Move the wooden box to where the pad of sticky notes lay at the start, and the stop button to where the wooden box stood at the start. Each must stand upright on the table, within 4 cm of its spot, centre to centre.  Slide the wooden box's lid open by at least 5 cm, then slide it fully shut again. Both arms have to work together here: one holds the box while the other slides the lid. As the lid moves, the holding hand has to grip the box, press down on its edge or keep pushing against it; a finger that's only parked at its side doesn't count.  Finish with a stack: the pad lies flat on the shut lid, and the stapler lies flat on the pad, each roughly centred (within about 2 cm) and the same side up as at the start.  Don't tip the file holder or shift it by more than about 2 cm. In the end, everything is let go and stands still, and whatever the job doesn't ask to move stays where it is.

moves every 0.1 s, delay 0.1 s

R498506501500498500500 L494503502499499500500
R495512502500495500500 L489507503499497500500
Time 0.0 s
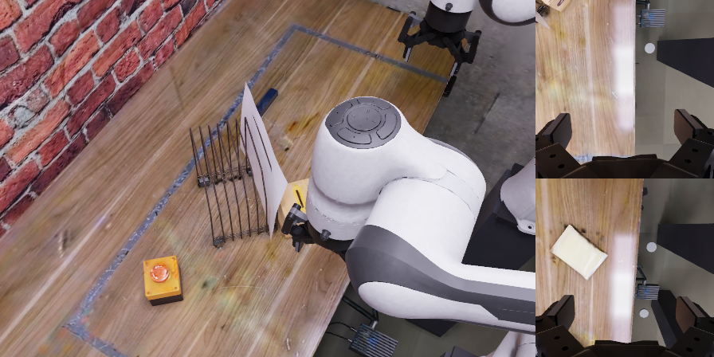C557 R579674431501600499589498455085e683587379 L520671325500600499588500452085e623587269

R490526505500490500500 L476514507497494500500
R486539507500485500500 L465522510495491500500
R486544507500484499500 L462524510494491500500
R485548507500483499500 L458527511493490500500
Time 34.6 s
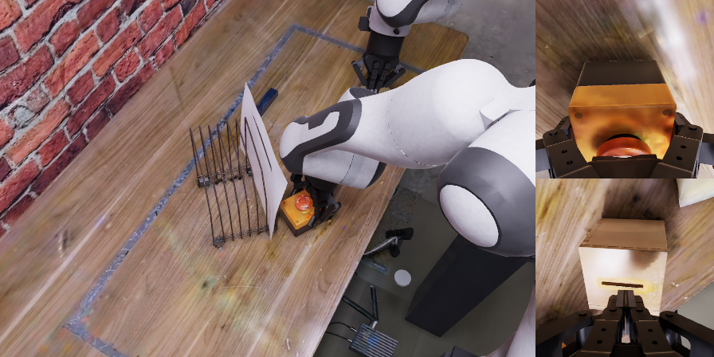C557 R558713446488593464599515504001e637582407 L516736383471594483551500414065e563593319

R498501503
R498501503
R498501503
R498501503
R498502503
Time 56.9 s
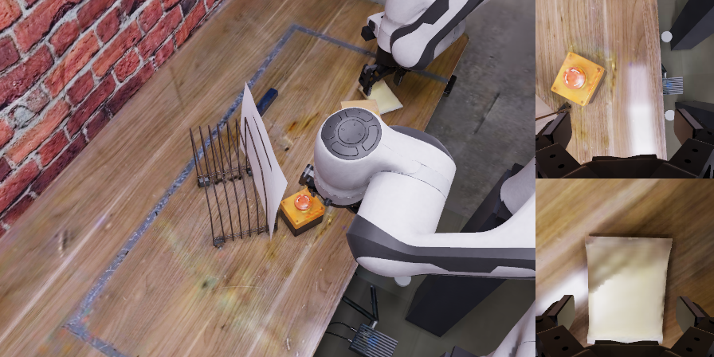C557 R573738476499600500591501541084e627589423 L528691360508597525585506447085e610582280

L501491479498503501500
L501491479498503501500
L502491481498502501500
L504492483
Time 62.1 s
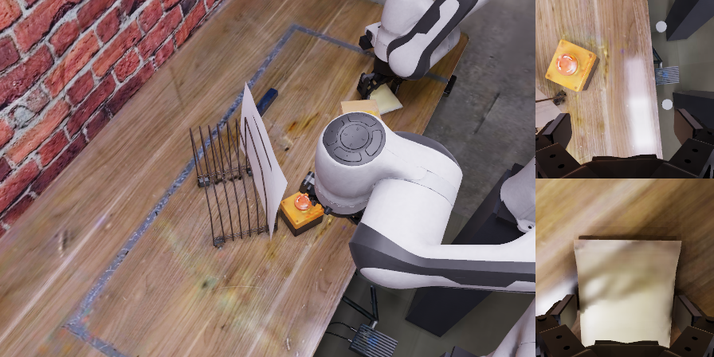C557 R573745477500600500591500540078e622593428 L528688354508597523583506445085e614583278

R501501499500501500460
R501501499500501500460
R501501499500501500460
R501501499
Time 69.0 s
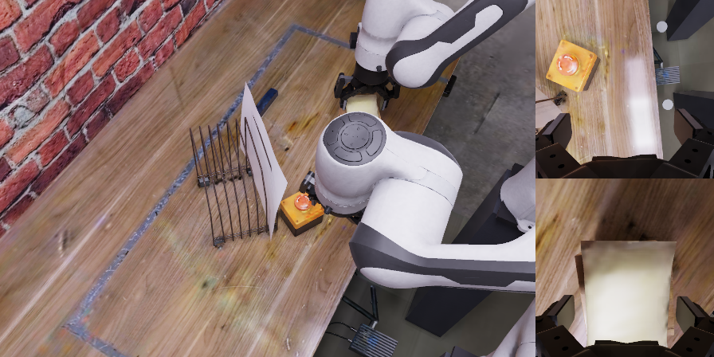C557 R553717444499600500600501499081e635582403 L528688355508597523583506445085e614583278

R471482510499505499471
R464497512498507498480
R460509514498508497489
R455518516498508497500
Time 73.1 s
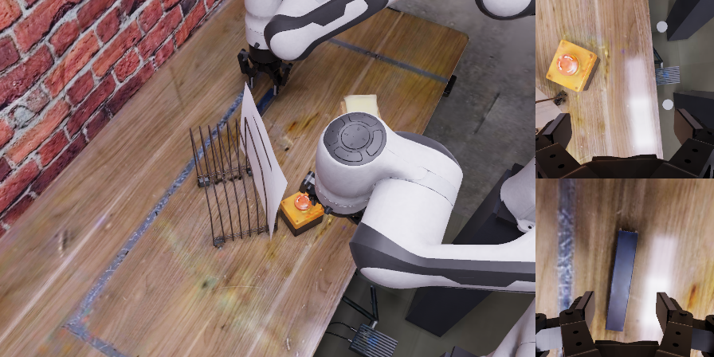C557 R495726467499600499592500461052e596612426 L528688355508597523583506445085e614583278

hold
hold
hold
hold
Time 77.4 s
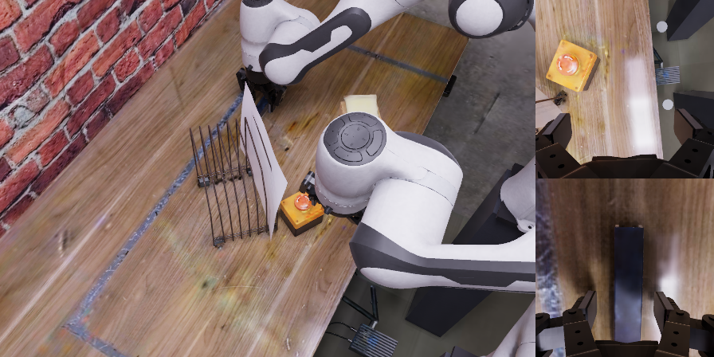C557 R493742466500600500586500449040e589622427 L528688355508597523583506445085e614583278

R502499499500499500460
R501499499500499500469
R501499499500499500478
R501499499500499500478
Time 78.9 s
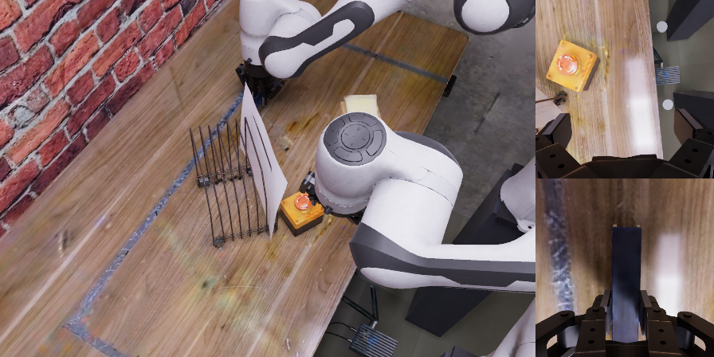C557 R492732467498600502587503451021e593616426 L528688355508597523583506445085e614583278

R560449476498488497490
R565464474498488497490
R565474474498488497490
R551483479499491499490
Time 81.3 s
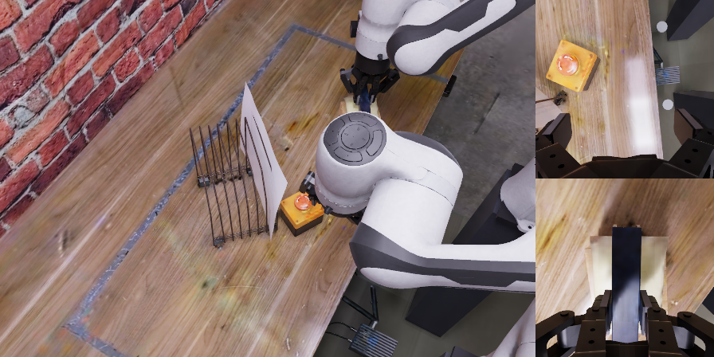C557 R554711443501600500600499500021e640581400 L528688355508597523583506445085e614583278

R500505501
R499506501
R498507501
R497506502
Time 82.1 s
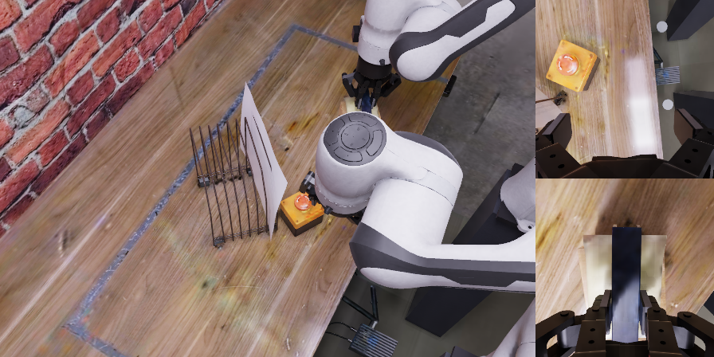C557 R555714443500600500600500500021e639581400 L528688355508597523583506445085e614583278

R497501502
R497501502
R497501502
R497501502
R497501502
R497500501
R496500501
R496499501
R496499501
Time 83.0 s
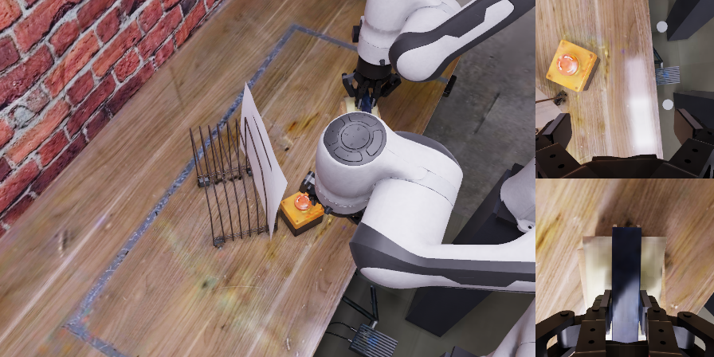C557 R554714443500600500600500500021e638581401 L528688355508597523583506445085e614583278

R497499501
R497501501
R497504501
R498504501500499500531
R498503501500499500531
R498501501500500500531
R499500500500500500523
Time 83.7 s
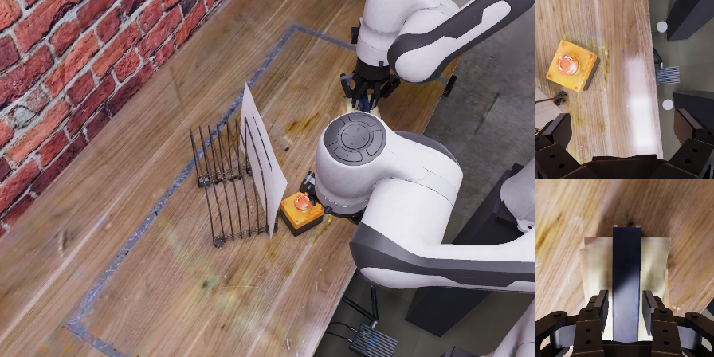C557 R554715443500600500600500501038e638581401 L528688355508597523583506445085e614583278

R499499500500500500514
R499499500500500500506
hold
hold
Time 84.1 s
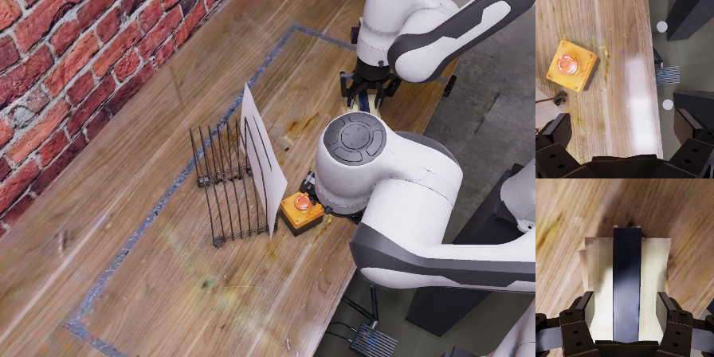C557 R554715443499600500600501501052e638581401 L528688355508597523583506445085e614583278

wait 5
R500495500
R500490500
R501474499
R502460499
R504443497500500499532
R506431497500500499532
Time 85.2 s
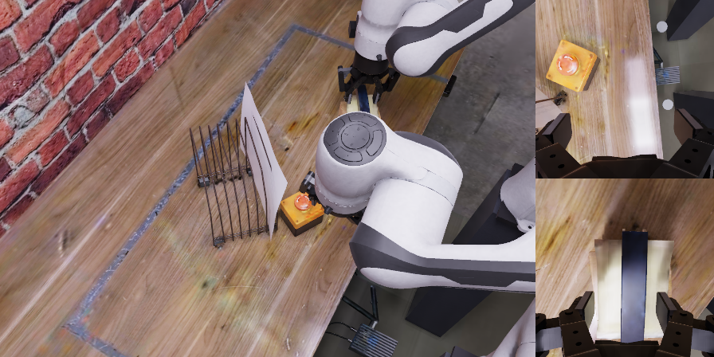C557 R552708444499600501600501501056e641581399 L528688355508597523583506445085e614583278

R507430495500500499529
R508433494500500500521
R508449494499500500512
R509463494
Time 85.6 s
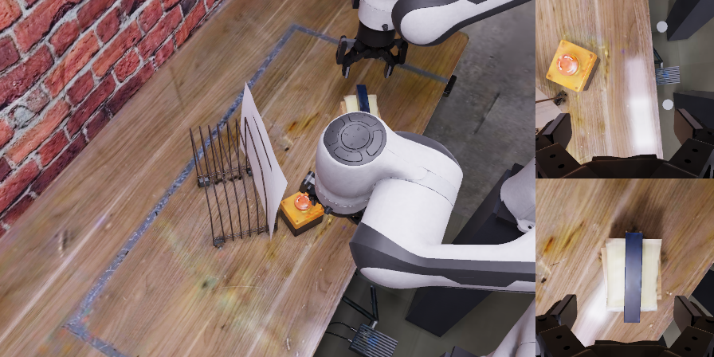C557 R552689444499600502600501501085e649580393 L528688355508597523583506445085e614583278

R509480495
R508491495
R508496496
R507497496
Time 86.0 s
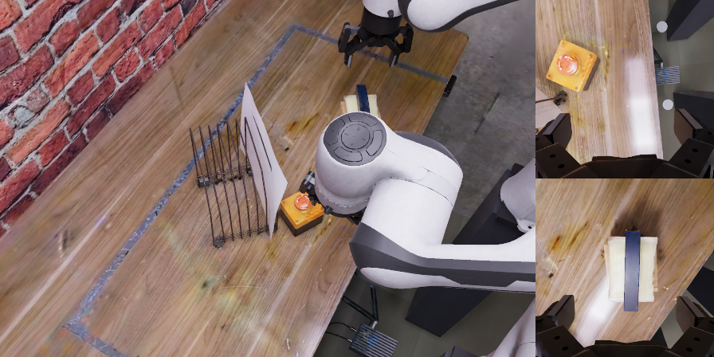C557 R552685444499600502600501501085e652580391 L528688355508597523583506445085e614583278

R507497496
R507497496
R507497496
R507497496
R507497496
R506496497
R504496497
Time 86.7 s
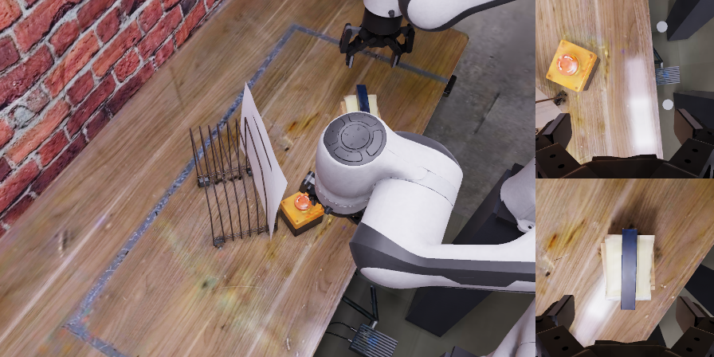C557 R553685443500600501600500501085e652580391 L528688355508597523583506445085e614583278

R502497498
R501498497
R501499498
R501499498
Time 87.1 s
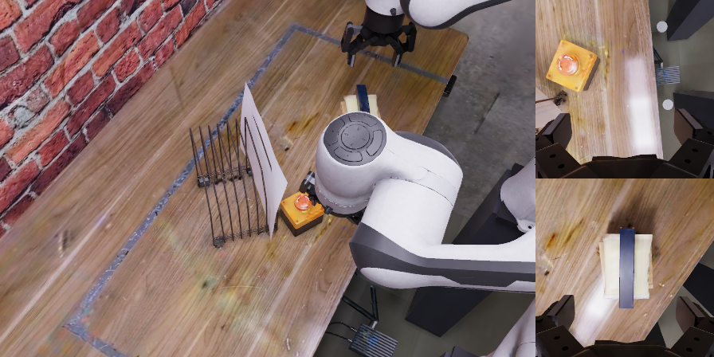C557 R554684443500600500600500501085e653580391 L528688355508597523583506445085e614583278

R501499498
R501499498
R501499498
R501499498
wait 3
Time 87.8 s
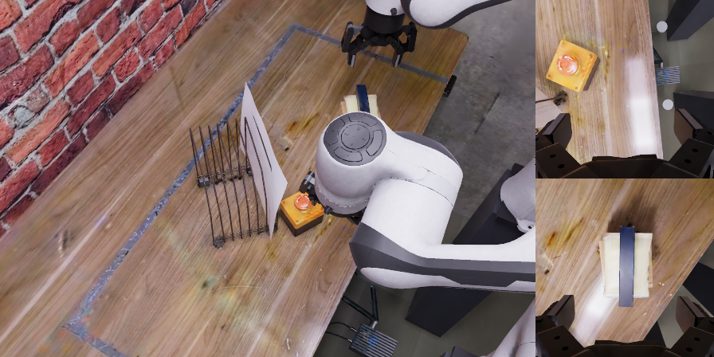C557 R554684443500600500600500501085e653580391 L528688355508597523583506445085e614583278

hold
hold
hold
hold
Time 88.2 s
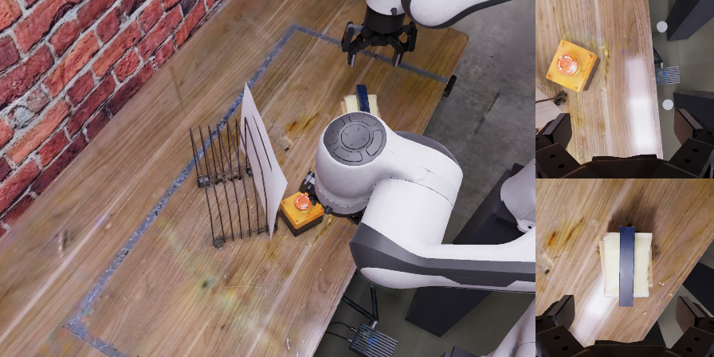C557 R554684443500600500600500501085e653580390 L528688355508597523583506445085e614583278

hold
hold
hold
hold
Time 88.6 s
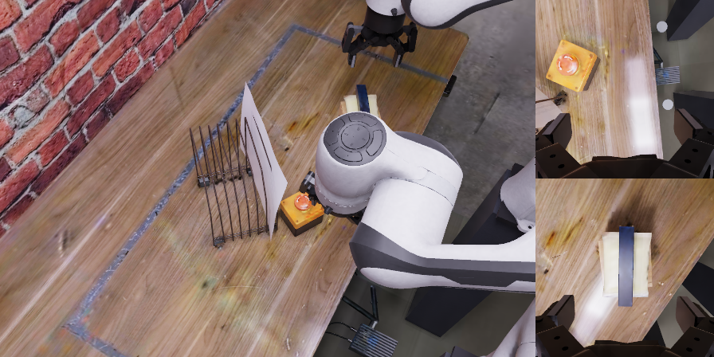C557 R554684443500600500600500501085e653580390 L528688355508597523583506445085e614583278

hold
hold
hold
hold
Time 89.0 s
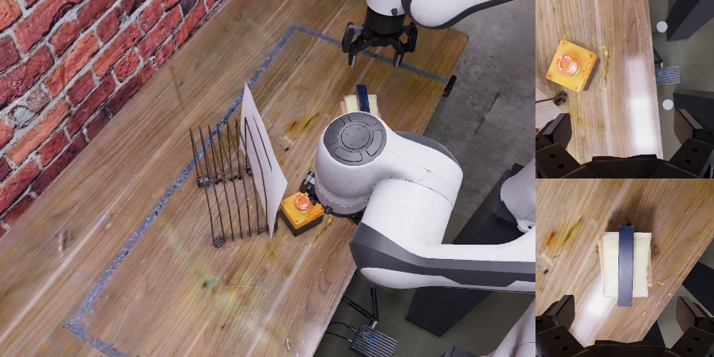C557 R554684443500600500600500501085e654580390 L528688355508597523583506445085e614583278

done
